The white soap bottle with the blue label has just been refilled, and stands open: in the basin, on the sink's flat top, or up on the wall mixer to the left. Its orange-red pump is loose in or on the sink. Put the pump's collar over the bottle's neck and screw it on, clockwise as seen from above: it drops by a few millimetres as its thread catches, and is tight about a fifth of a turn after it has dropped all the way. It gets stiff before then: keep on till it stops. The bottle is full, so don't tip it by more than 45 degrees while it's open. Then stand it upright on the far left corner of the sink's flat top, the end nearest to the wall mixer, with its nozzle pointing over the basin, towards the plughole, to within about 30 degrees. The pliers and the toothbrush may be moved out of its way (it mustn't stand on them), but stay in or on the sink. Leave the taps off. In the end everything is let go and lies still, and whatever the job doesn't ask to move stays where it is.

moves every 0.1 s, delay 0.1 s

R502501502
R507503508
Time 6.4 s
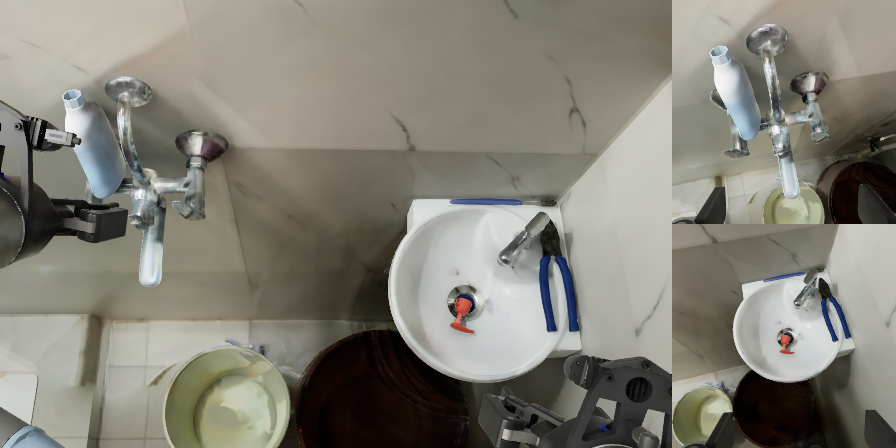C567 R564661270510588546598499479088 L442660320509587549599499484088

R515508517499502501500
R525514528498503501500
R535522540498504502500
R542532551497505502500
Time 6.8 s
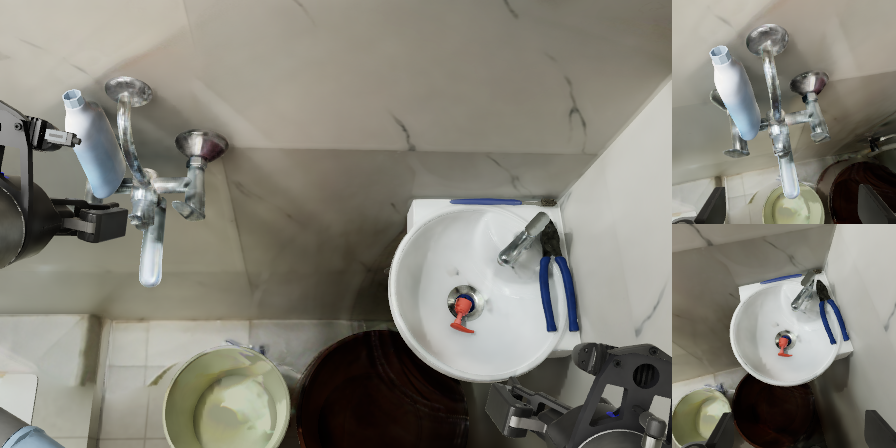C567 R567662274511588545598500478088 L442660320509587549599499484088

R547543561497506503500
R549555569496506503500
R548568575496507503500
R544581578496508503500
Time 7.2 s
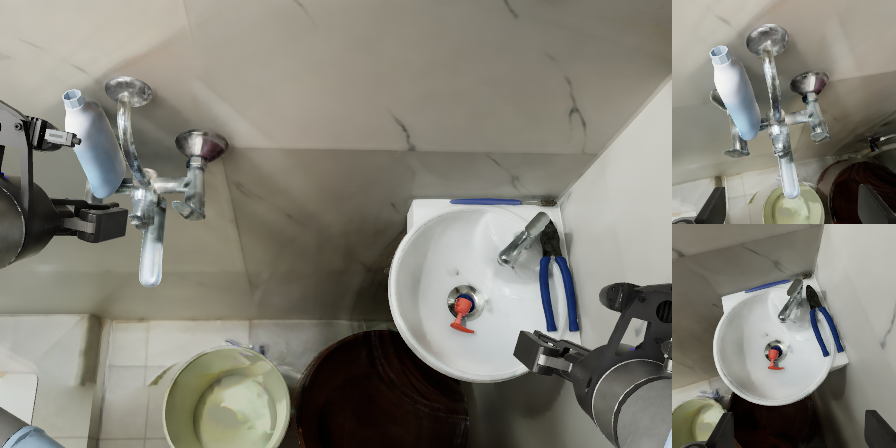C567 R578671288511590543596501473088 L442660320509587549599499484088

R538594579496509503500
R526576560497507502500
R519584557497507502500
R512593553497507501500
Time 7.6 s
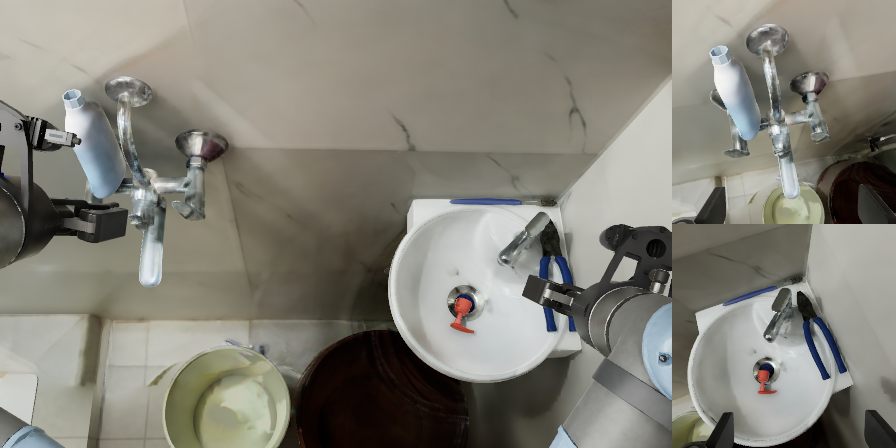C567 R587688305511591539595502468088 L442660320509587549599499484088

R506607552497508501500
R499618548496509501500
R492624540496510501500
R485624531497510501500
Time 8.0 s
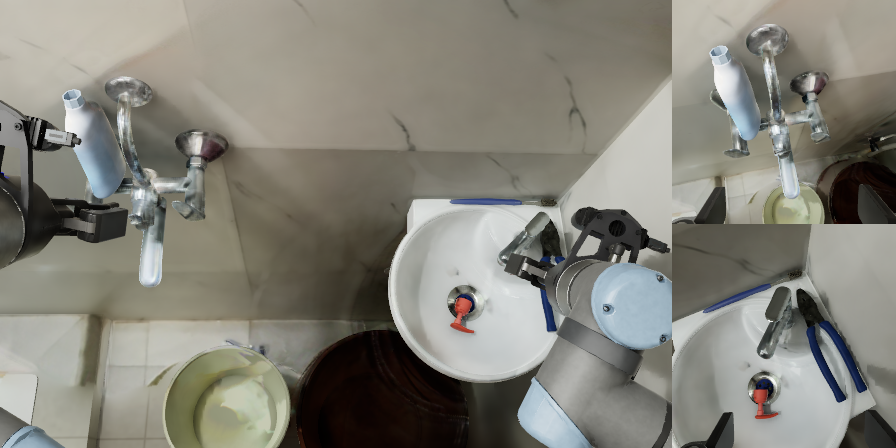C567 R590711318513592536592502462088 L442660320509587549599499484088

R479621520497509500500
R475614510498509500500
R473605501498508500500
R472593494498507499500
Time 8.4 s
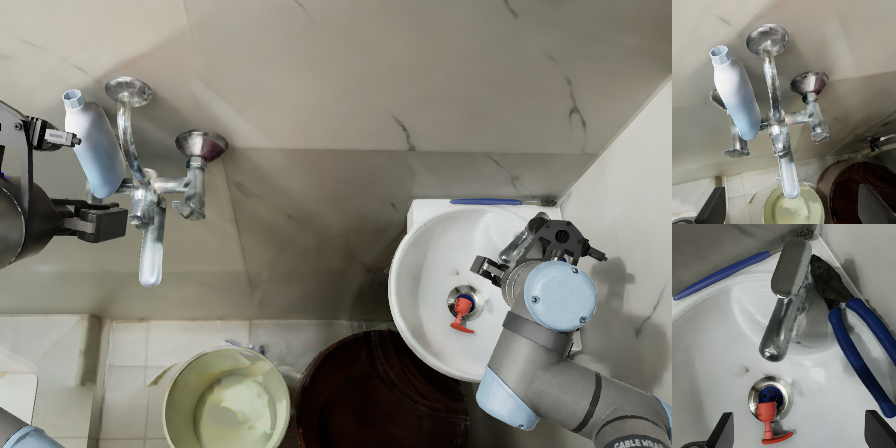C567 R585744325515593532589502454088 L442660320509587549599499484088

R474581490499506499500
R477567487499505499500
R481553488499504499500
R486538490499503500500
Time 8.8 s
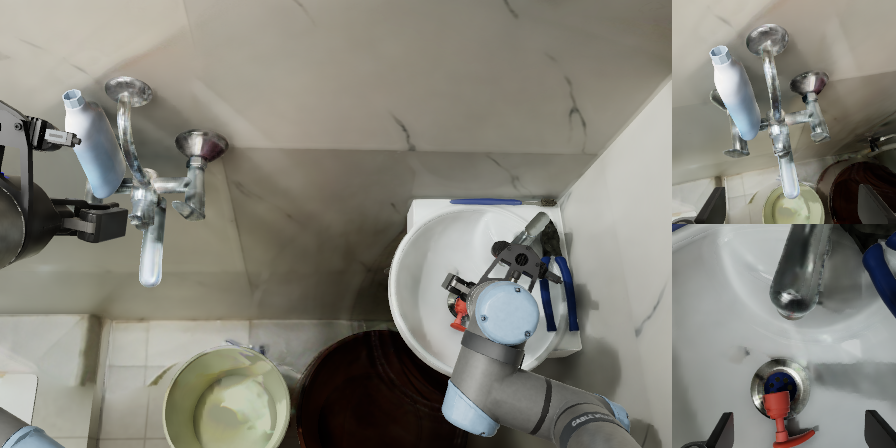C567 R579764324518594530586500449088 L442660320509587549599499484088

R491524493
R494514495
R497507497
R498504498
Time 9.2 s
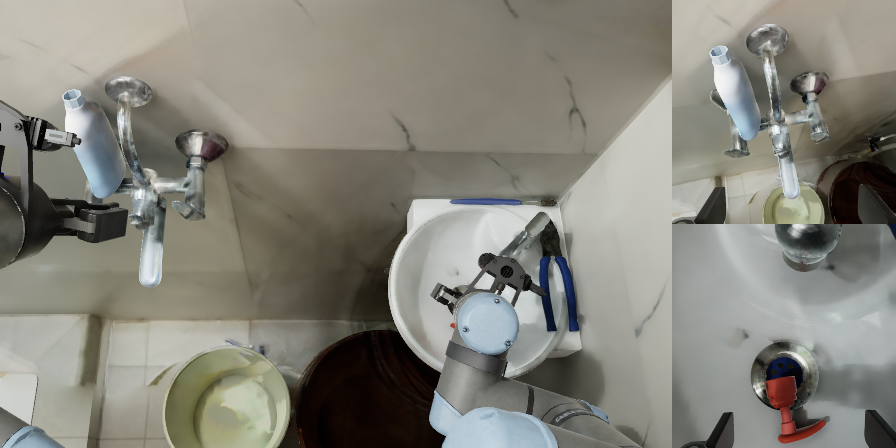C567 R577771322518594530585500447088 L442660320509587549599499484088

R499502499
hold
hold
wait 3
R500505502500498500464
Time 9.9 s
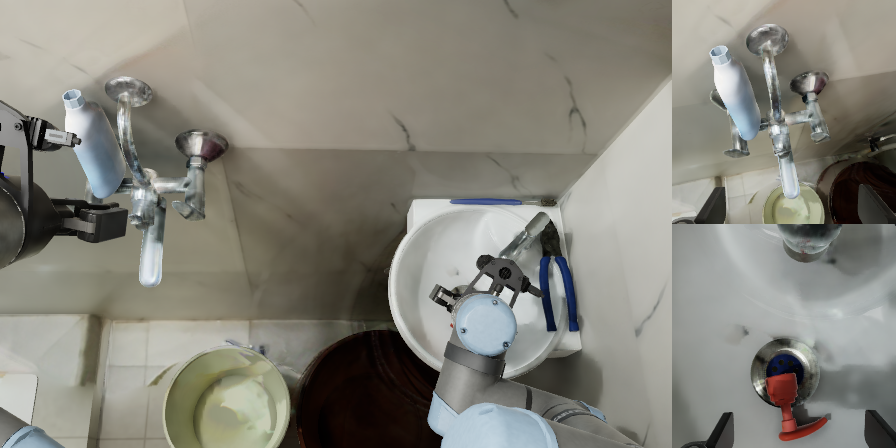C567 R576772321518594529585500447088 L442660320509587549599499484088

R500511505499496500464
R500511505499496500464
R501514507499494501490
R501516509499493501478
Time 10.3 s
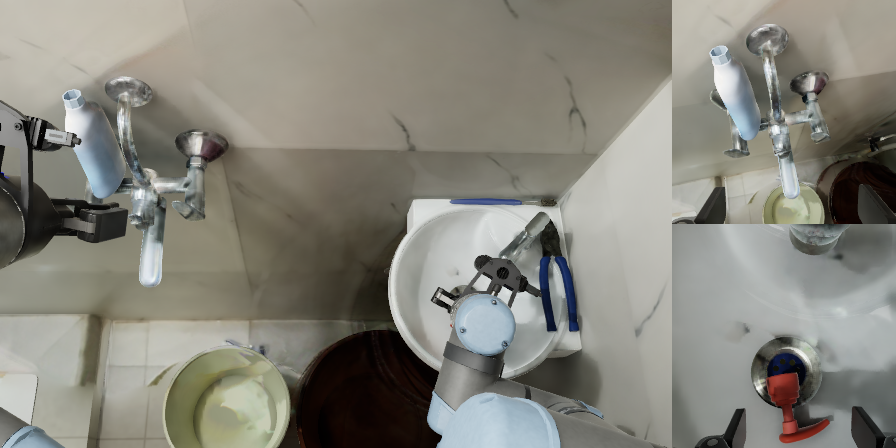C567 R576773322518594529586500449074 L442660320509587549599499484088

R502517510499493501492
R502518510498492501500
R502518510498492501500
R502517509498493501500
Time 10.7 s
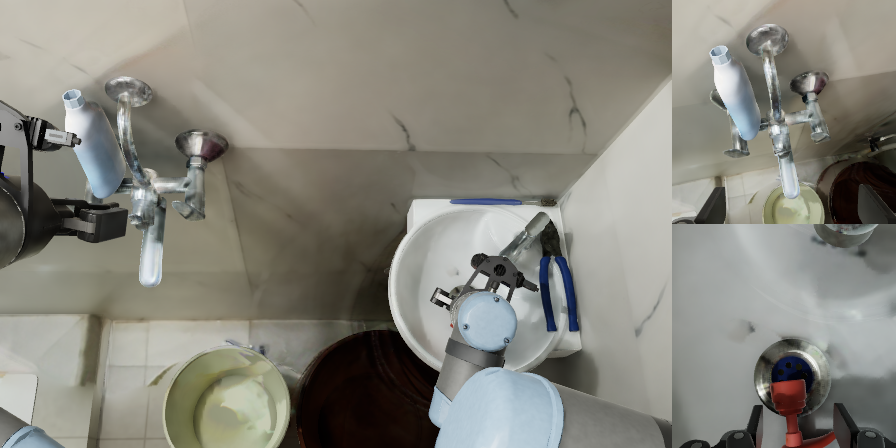C567 R576777323515594529589500454052 L442660320509587549599499484088

R501516509499493501500
R501515508499494501500
R501513508499494501500
R501512507499495501500
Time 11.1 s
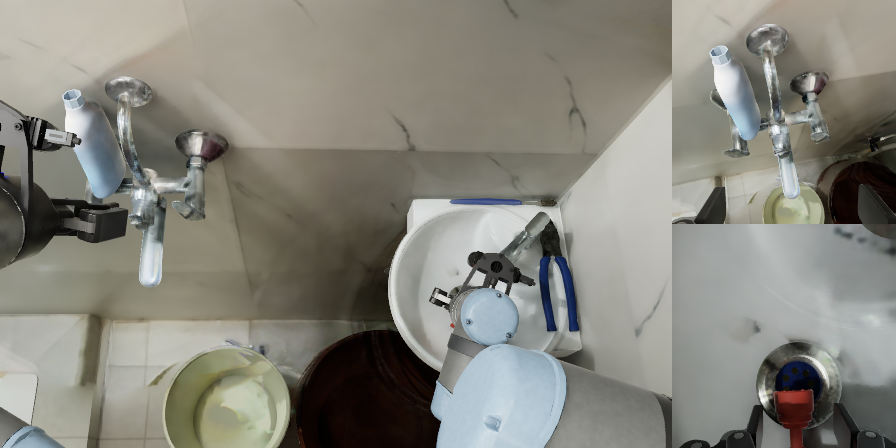C567 R576782325513595528591500460052 L442660320509587549599499484088

R501510506499496501500
R501508505500497500500
R501505504500498500460
R501502503500498500460
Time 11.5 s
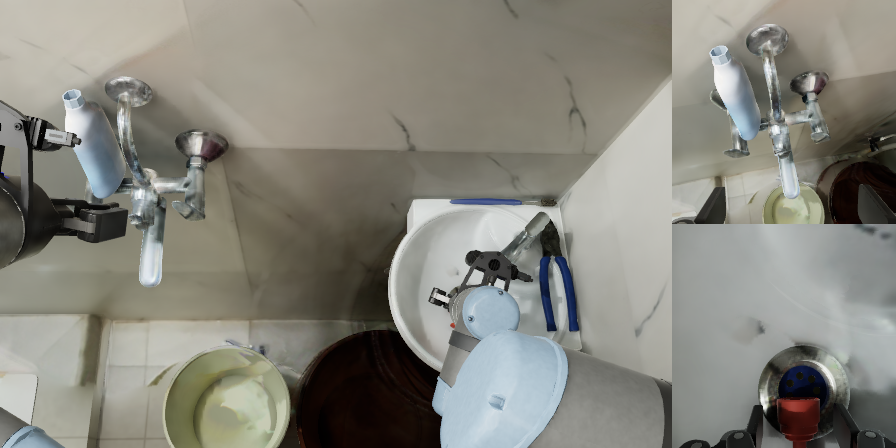C567 R576784327511595528593500463052 L442660320509587549599499484088

R501501502500499500460
R501500502
R501499501500500500462
R501499501500500500471
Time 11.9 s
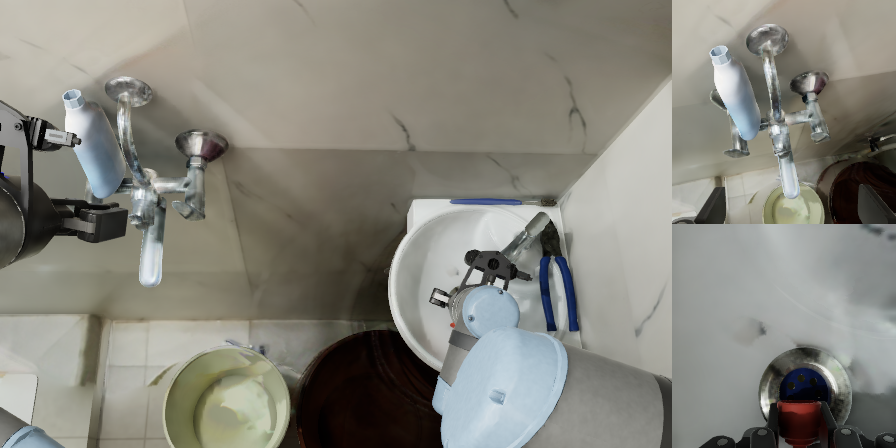C567 R576785327511595528593500464029 L442660320509587549599499484088

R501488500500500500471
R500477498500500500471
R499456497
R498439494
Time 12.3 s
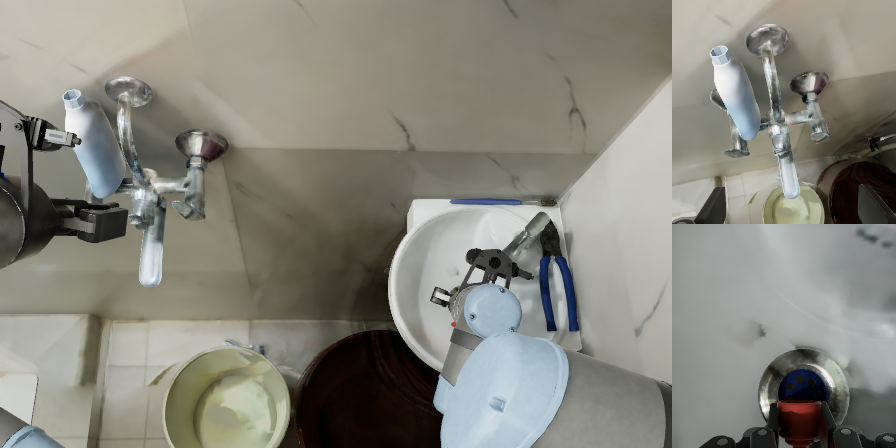C567 R577783327511595528593500464029 L442660320509587549599499484088

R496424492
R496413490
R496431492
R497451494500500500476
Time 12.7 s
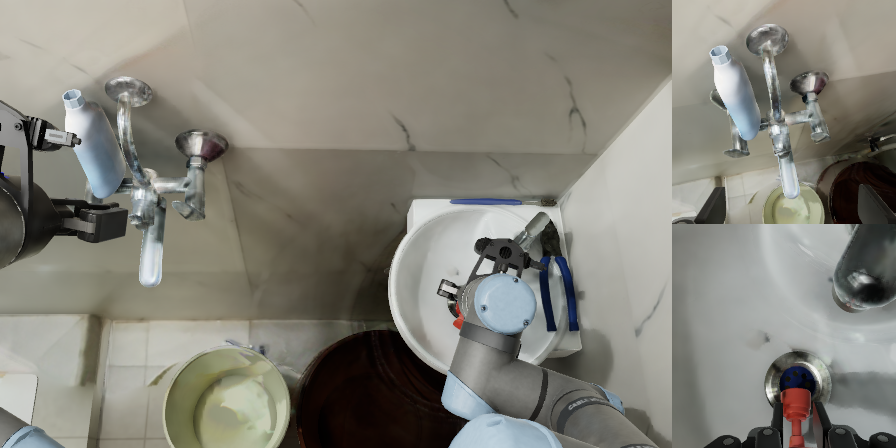C567 R576767326511596527593500464021 L442660320509587549599499484088

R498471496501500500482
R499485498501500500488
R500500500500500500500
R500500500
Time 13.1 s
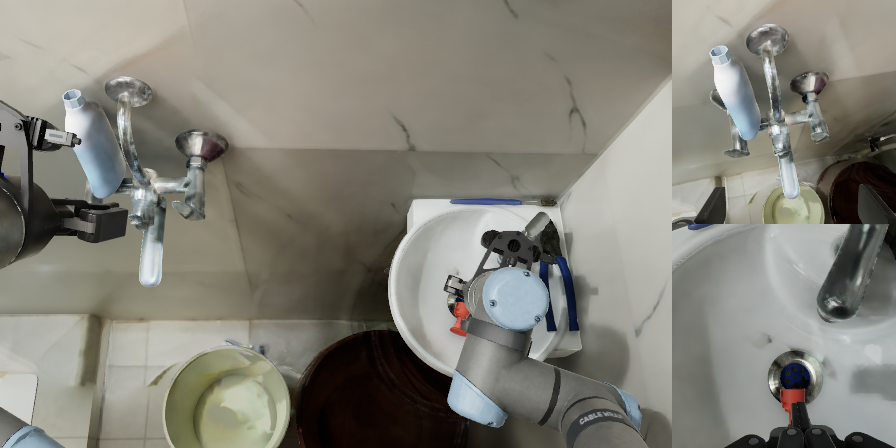C567 R576757325511595528593500464000 L442660320509587549599499484088

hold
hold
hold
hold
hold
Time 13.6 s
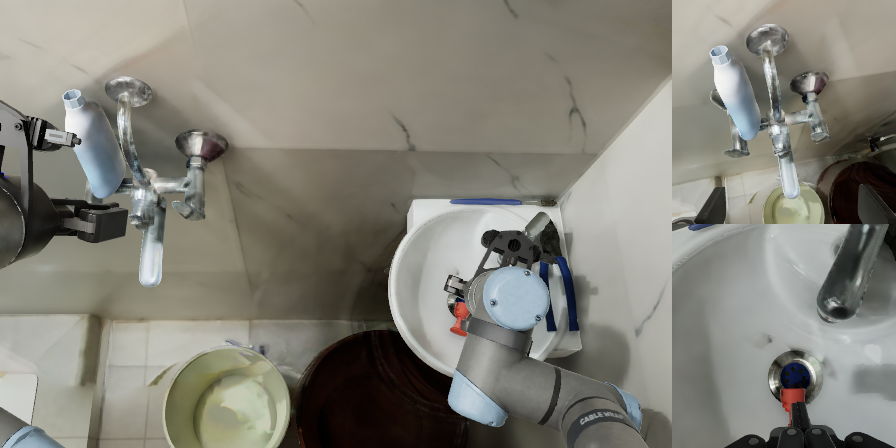C567 R576757325511596528593500464000 L442660320509587549599499484088

R500501500500500500540
R500500500500500500540
R500500500500500500540
R500499500500500500540
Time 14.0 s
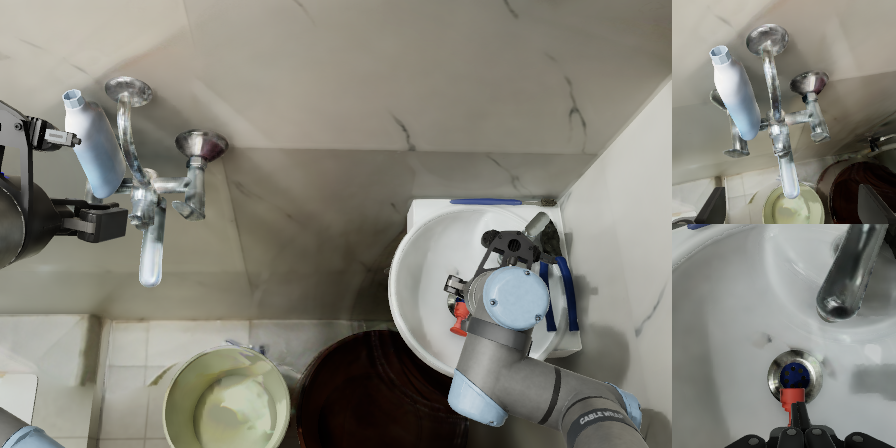C567 R576758325511596527593500464000 L442660320509587549599499484088

R500499500500500500538
R500499500500500500524
R500500500500500500512
R500500500500500500512
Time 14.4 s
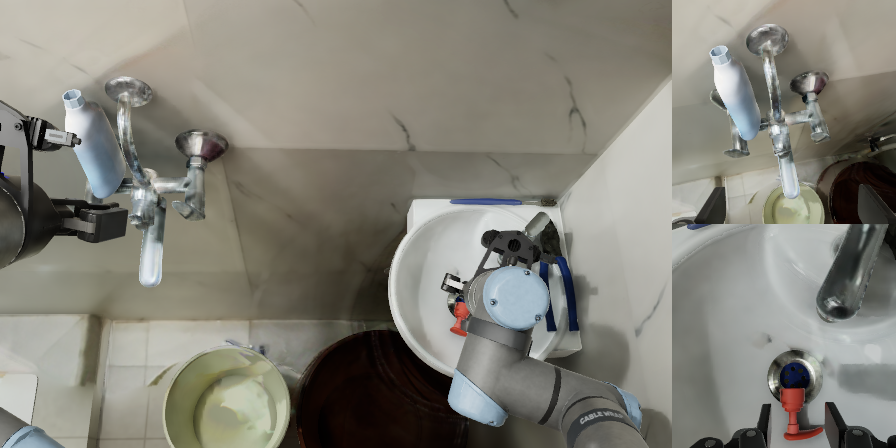C567 R576758325511596527593500464040 L442660320509587549599499484088

hold
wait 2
R500503501
R501514504502500499500
R502529506503500499500
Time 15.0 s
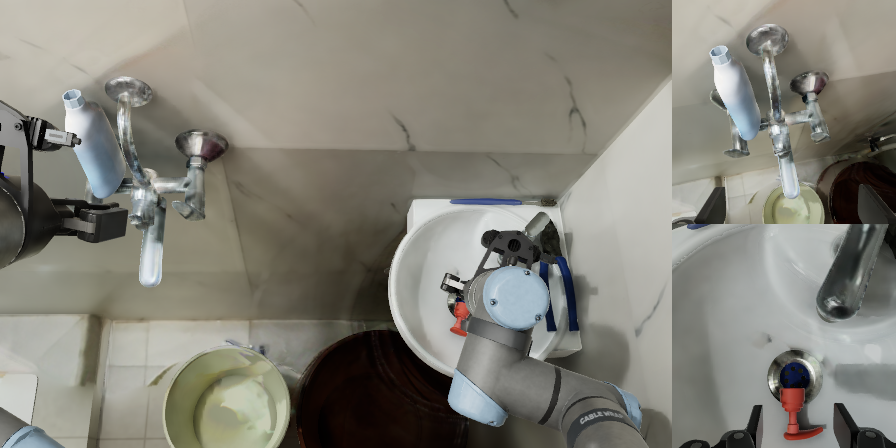C567 R576758325511596527593500464052 L442660320509587549599499484088

R503546507504499499500
R502559505505499498500
R501565502505499498500
R500565499505499498500
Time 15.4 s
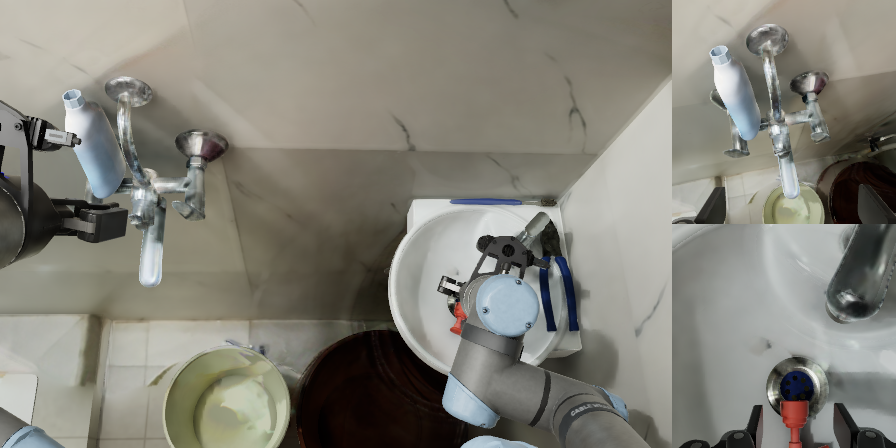C567 R576767327512594531593500464052 L442660320509587549599499484088

R499558495505499498500
R499546494504500499500
R499531495
R499519496
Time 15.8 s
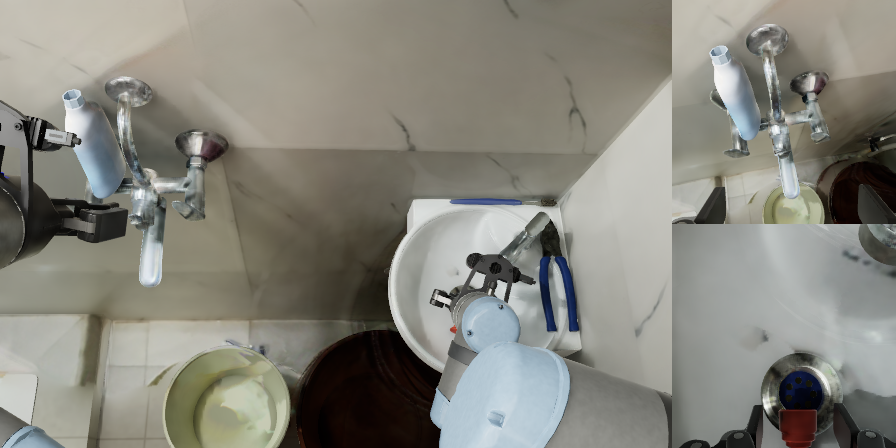C567 R576780327513593535594500465052 L442660320509587549599499484088

R499510497
R499506498
R500504498
R500502498
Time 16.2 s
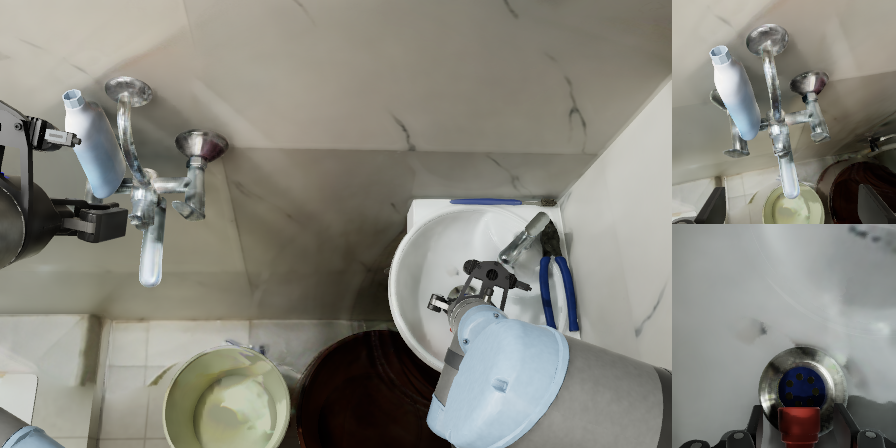C567 R576784326514592536594500465052 L442660320509587549599499484088

hold
hold
hold
hold
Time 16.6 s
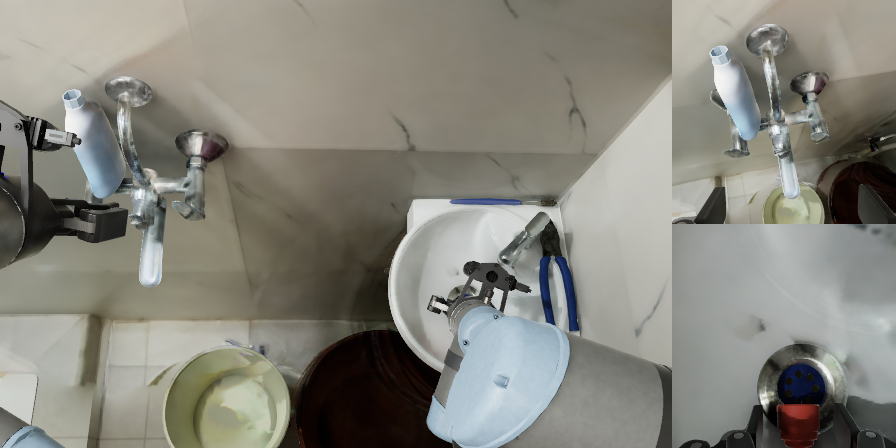C567 R576784326513592536594500465052 L442660320509587549599499484088

hold
R500499501500499500460
R500499501500499500460
R500499501500499500460
hold
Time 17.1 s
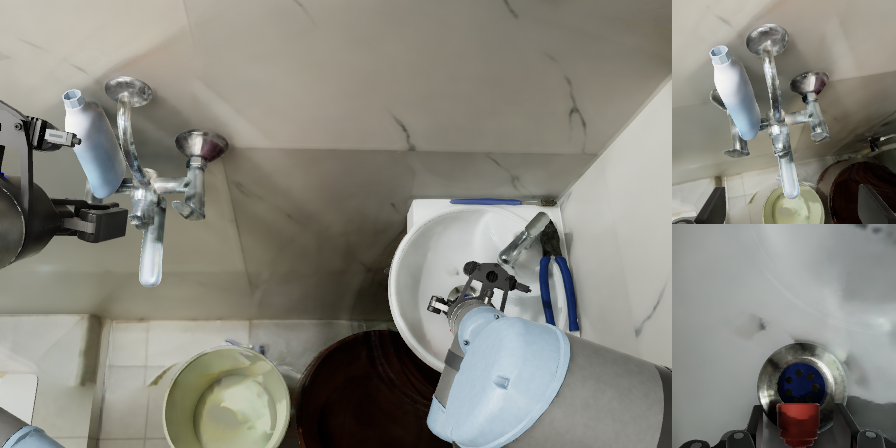C567 R576784325513593536594500465045 L442660320509587549599499484088

R500499501500500500462
R500499501500500500471
R500500501500500500471
R500500500500500500471
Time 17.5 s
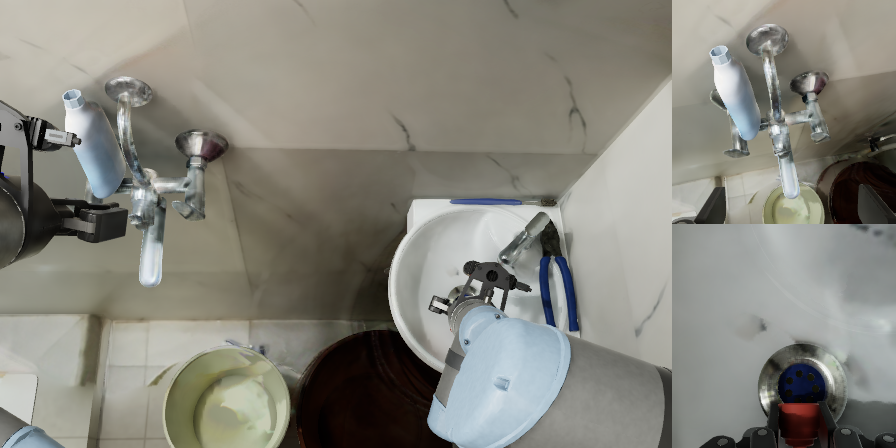C567 R576784326513593536594500465029 L442660320509587549599499484088

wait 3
R500494499
R499487498
R499474496
R498462494
R497450493
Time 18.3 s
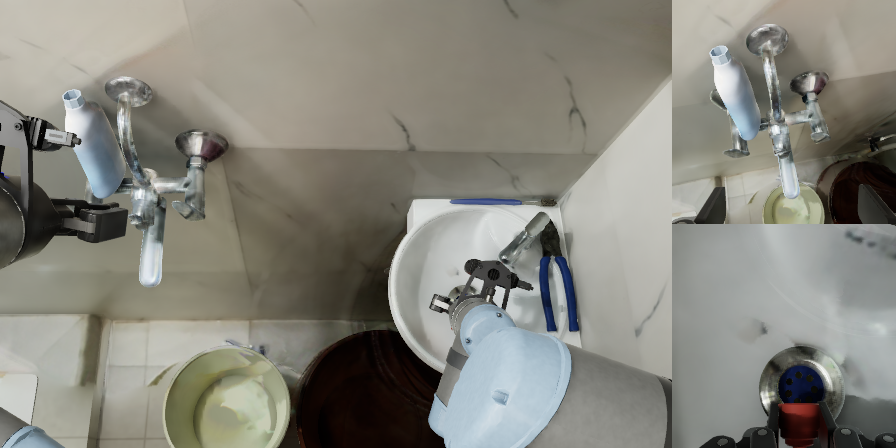C567 R576781326513593536594500465029 L442660320509587549599499484088

R497441491
R496434490
R496430490
R497446491
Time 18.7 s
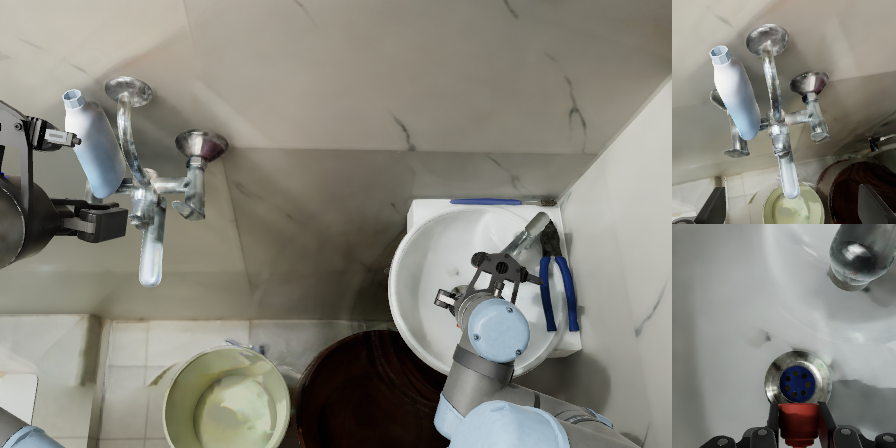C567 R576767324513592536594500465029 L442660320509587549599499484088

R497463494
R498479497
R499489498
R500495499
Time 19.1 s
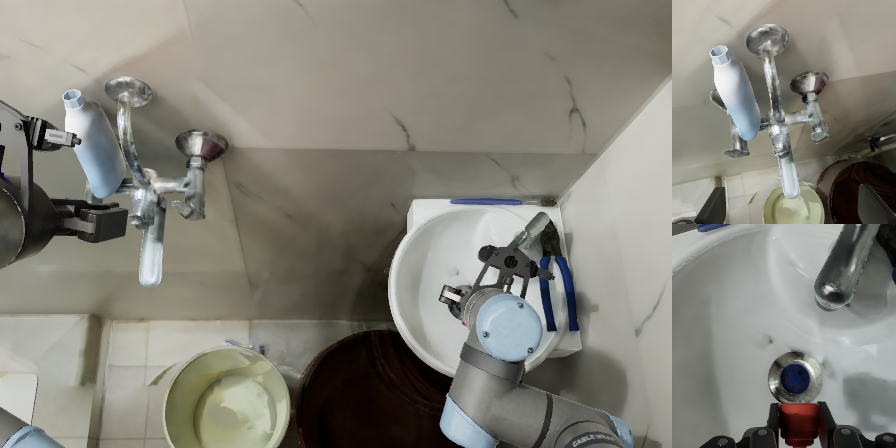C567 R575757322513593536594500465029 L442660320509587549599499484088

R500498500
hold
hold
hold
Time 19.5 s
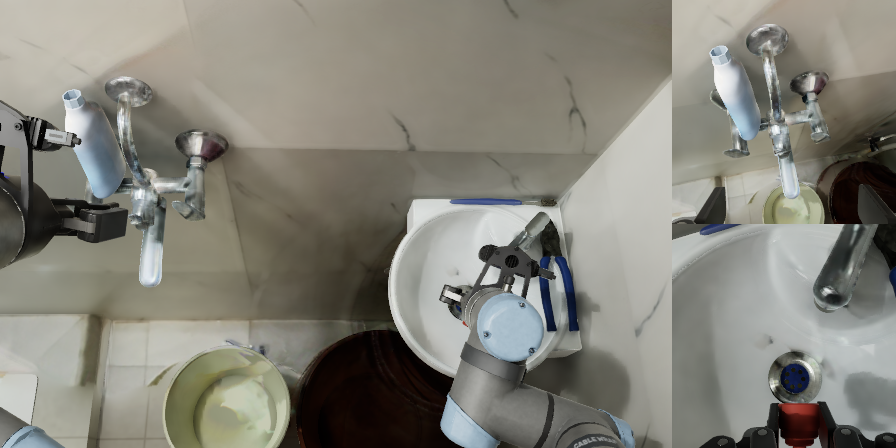C567 R575756322513593536594500465029 L442660320509587549599499484088

hold
R497497502503506505490
R494494503505512510490
R492491505507518515490
R491489506508522518490
R490488506509523520490
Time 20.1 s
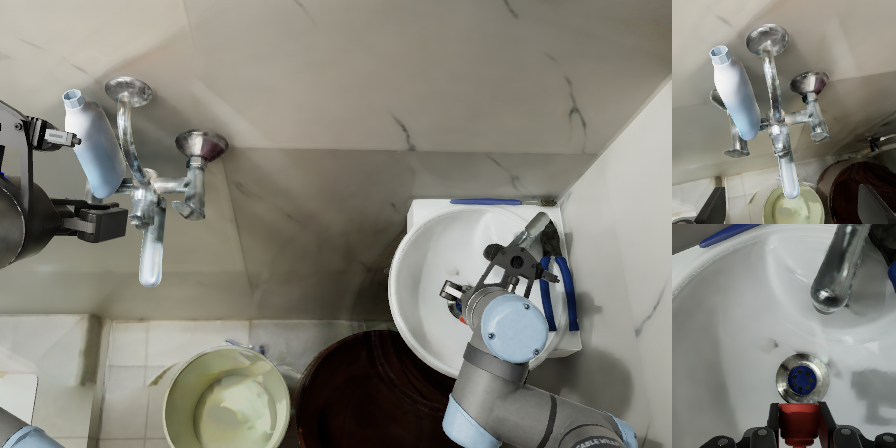C567 R574755323510592538590508458029 L442660320509587549599499484088

R489487507509524521490
R489486507509524522490
R489485507508525522490
R490484507508525523490
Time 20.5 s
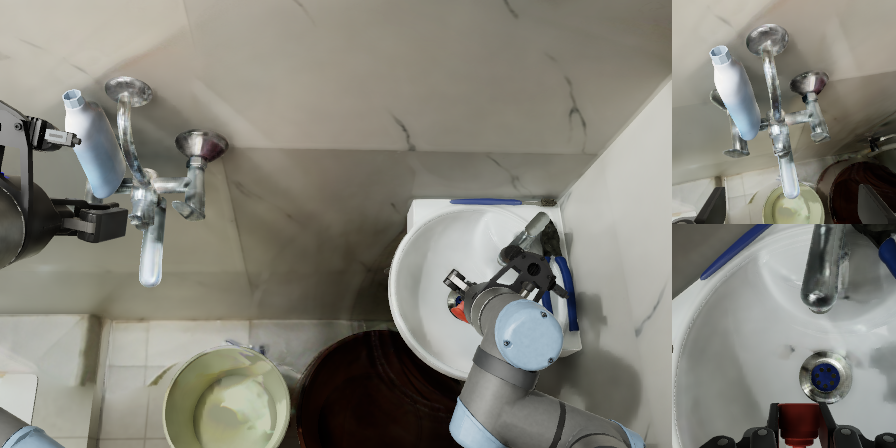C567 R571752325502590543578526443029 L442660320509587549599499484088

R490483507507525523490
R490482507507524523490
R490481507507524524490
R490480507506523524490
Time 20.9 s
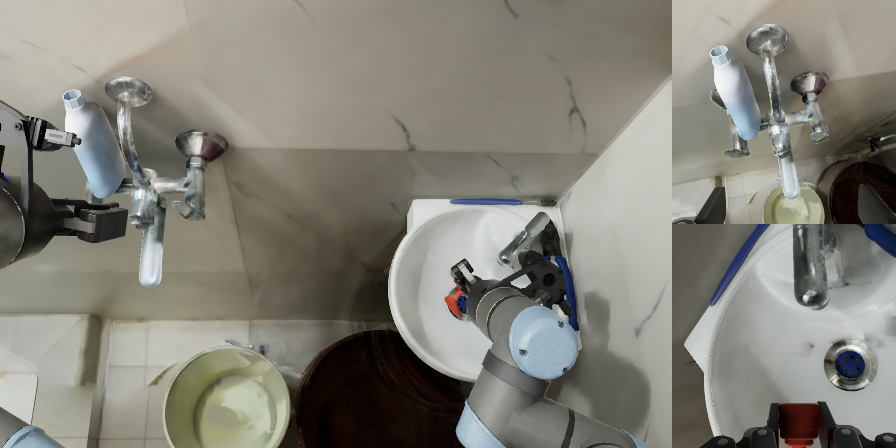C567 R569748327494587549558543430029 L442660320509587549599499484088

R490480507506523525490
R490479506505523525490
R490479506505523525490
R490478505505522526490
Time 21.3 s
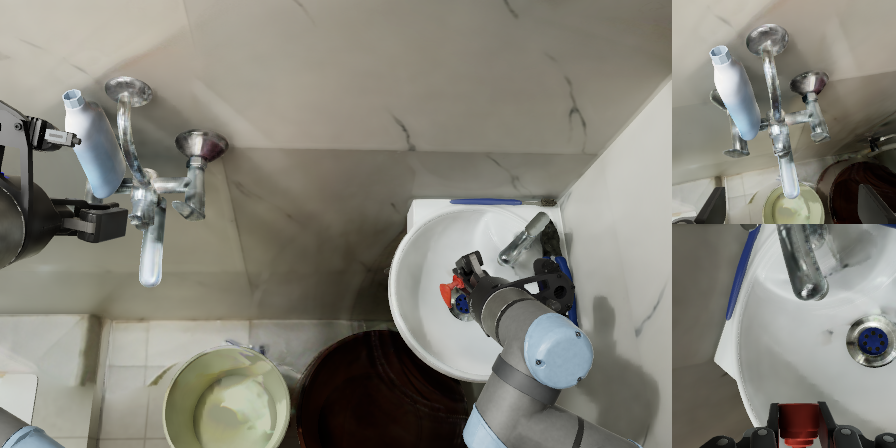C567 R566743329487583555533556424029 L442660320509587549599499484088

R490477505504522526490
R490476505504521527490
R490475505503521527490
R491475504503520528490
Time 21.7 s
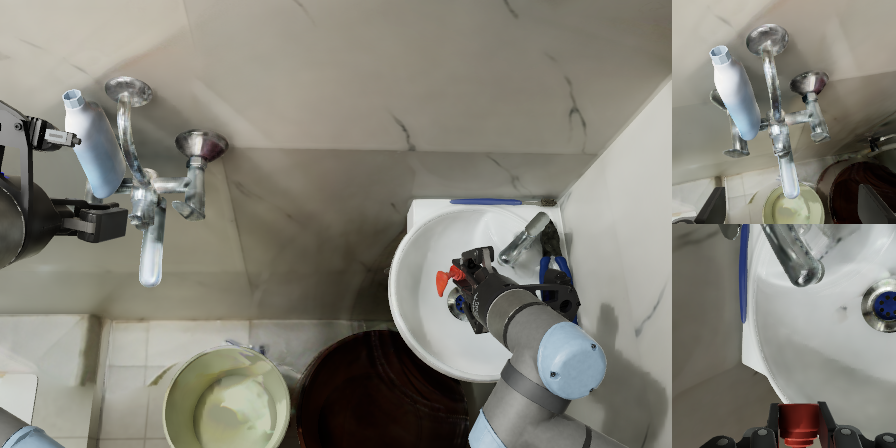C567 R564737330480577560506563422029 L442660320509587549599499484088

R491474504503520528490
R491474503502519528490
R491473503502519529490
R491472502501518529490
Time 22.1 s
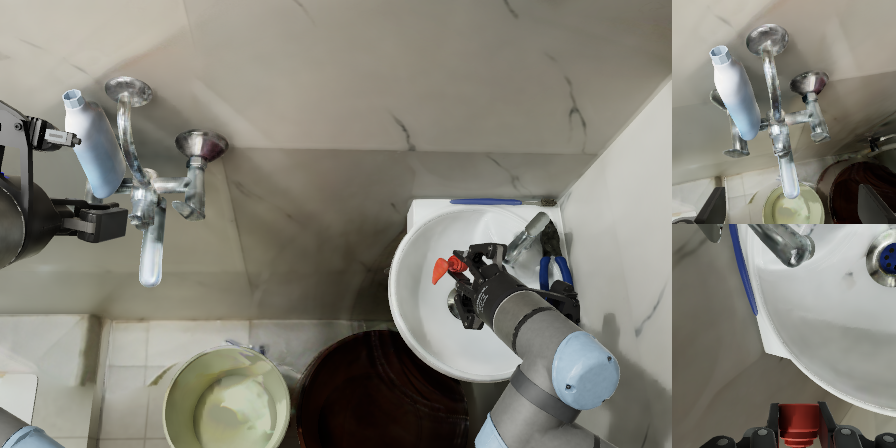C567 R561731331473570566478562425029 L442660320509587549599499484088

R491471502501518530490
R491471501500517530490
R491470500500517530490
R492470499500516531490
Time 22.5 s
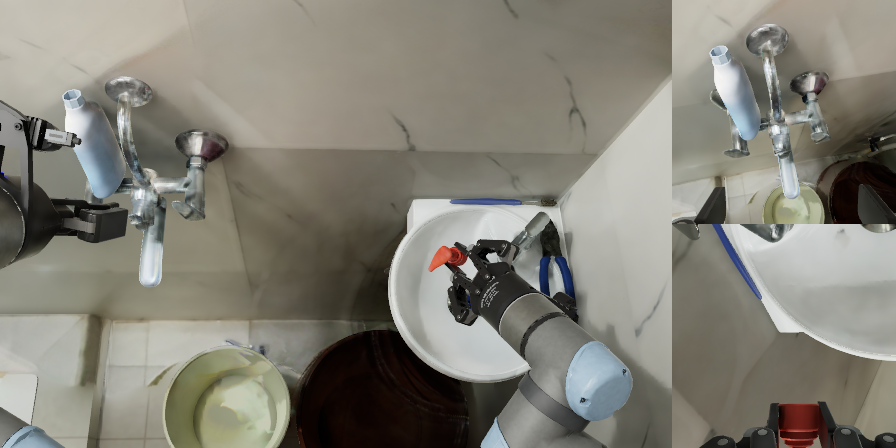C567 R559724332467563571453554430029 L442660320509587549599499484088

R492470499499515531490
R492469498499514531490
R492468498499514531490
R492468497498513532490
